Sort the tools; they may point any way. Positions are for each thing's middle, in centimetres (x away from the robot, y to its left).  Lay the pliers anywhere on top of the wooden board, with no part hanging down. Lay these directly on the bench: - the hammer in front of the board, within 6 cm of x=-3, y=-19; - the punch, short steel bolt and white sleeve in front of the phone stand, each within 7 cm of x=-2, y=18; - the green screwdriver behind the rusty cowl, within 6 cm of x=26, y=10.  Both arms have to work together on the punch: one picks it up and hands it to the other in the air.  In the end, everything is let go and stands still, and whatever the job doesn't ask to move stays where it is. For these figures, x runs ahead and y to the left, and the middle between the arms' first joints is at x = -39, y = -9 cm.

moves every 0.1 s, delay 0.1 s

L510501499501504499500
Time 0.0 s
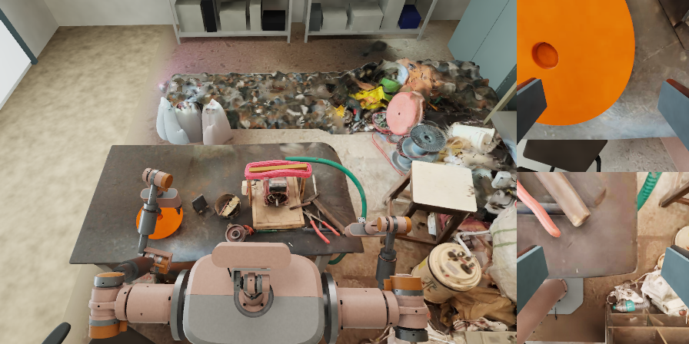C556 R592810377500596529600500498078e601800302 L389806404499600501600501499078e380786344

L522503496501509499500
R499502500 L539504494503516498487
L553505492504521496487
L562506490504524496484
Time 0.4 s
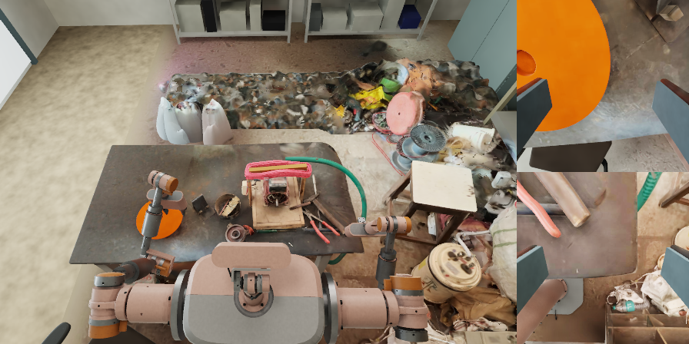C556 R592810377500596529600500498078e601800302 L401807402503600504598498481067e383788342

L566506489504525496488
L567506489505526496485
L567506489505525496488e508503497
L566506488505525497486e505501500
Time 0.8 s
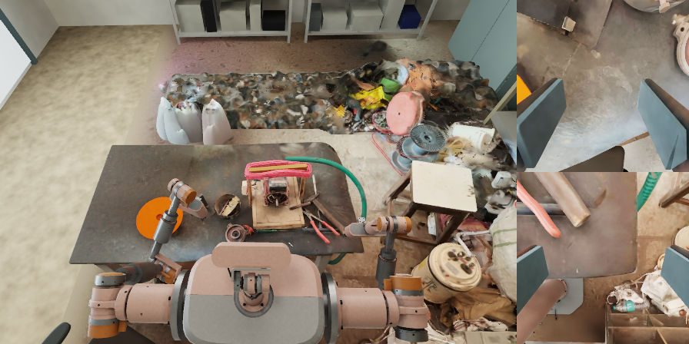C556 R592810377500596529600500498078e601800302 L427809399511599509585495448047e389790340

L565506488506526497489
L566506488507525497487
L567506487507525497489
L566506487508525498490e506494510
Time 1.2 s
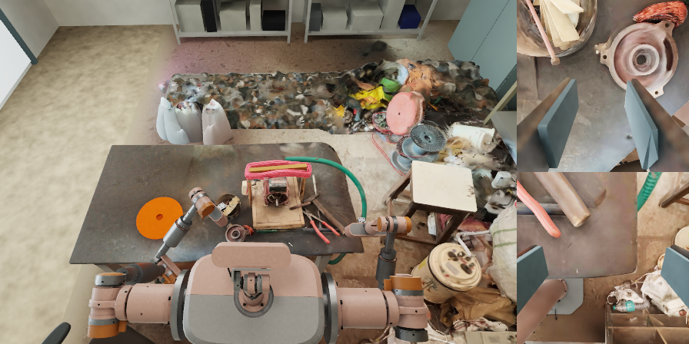C556 R592810377500596529600500498078e601800302 L453811394519597513562498422030e393789342

L566506488508525498493e506491514
L564505488509525499495
L564506487509524499500
L566506487509524499500
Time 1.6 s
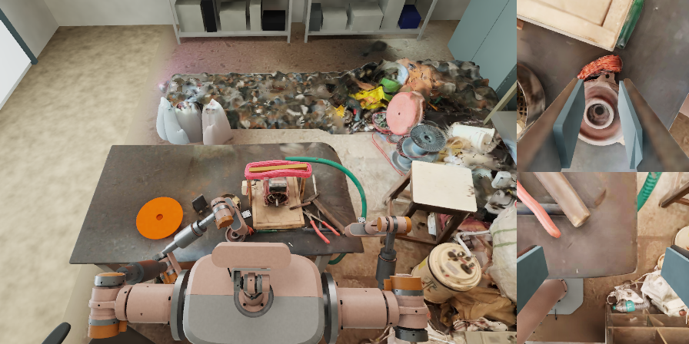C556 R592810377500596529600500498078e601800302 L478813390526595517533508406022e398787345

L566506488509524499500
L562510491508520499500
L558513493507517499500
L541514497504510500500e527500492
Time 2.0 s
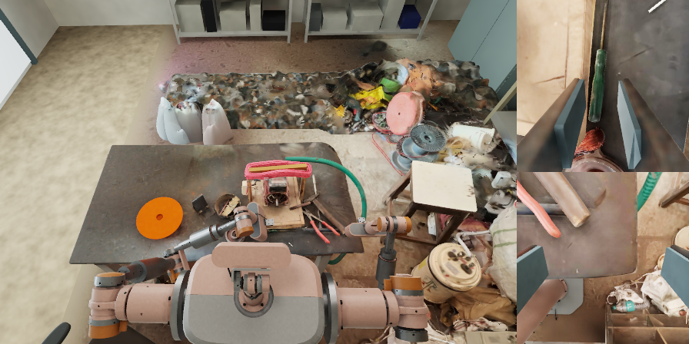C556 R592810377500596529600500498078e601800302 L503817387533592520505519402022e408784347

L527514499501504500500e523503489
L514509498
L506503497
L503500496
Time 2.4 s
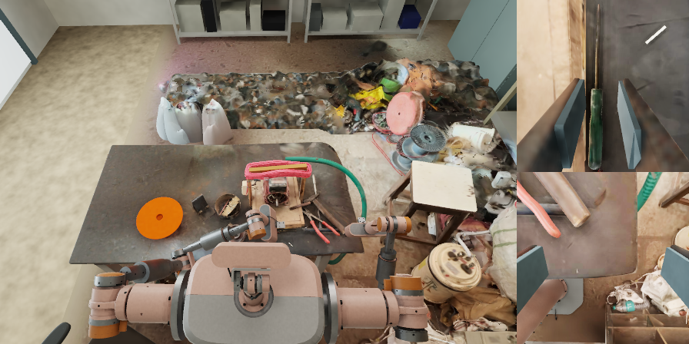C556 R592810377500596529600500498078e601800302 L509821388533592520502520402022e414784345

L503500496
L502500497
hold
hold
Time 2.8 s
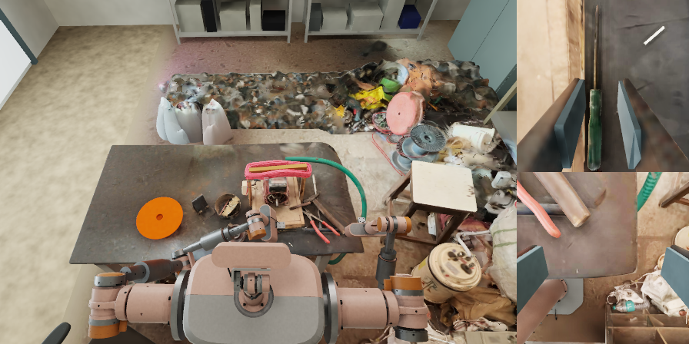C556 R592810377500596529600500498078e601800302 L509821387534592520502520402022e414784345

hold
L500509501
L500518503501502500500
L503521504
L505521505e506506490
L506520504e509506488
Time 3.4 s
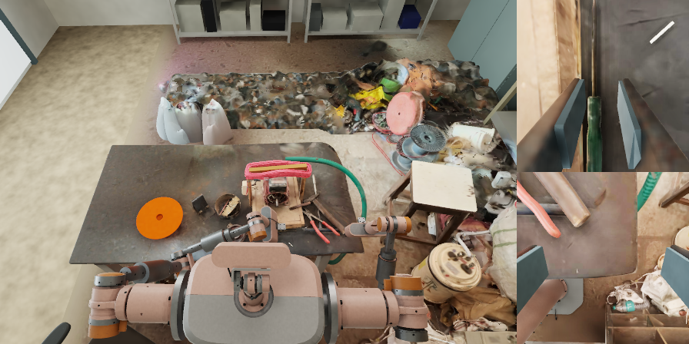C556 R592810377500596529600500498078e601800302 L511828389534592520499522402022e414785343

L507519502
L505514502
L503509502
L502504501500500500479
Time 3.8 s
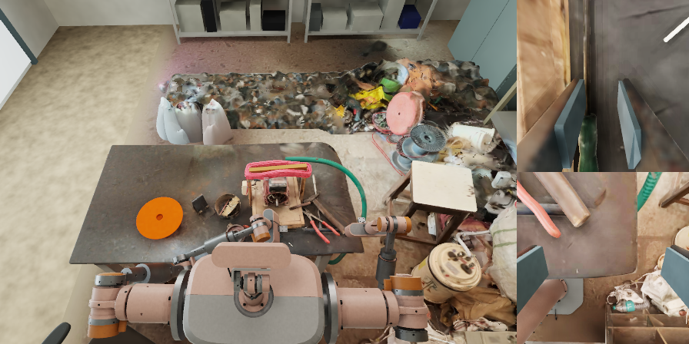C556 R592810377500596529600500498078e601800302 L513834390534592520500521402022e416787341

L501501500500500500479
hold
hold
hold
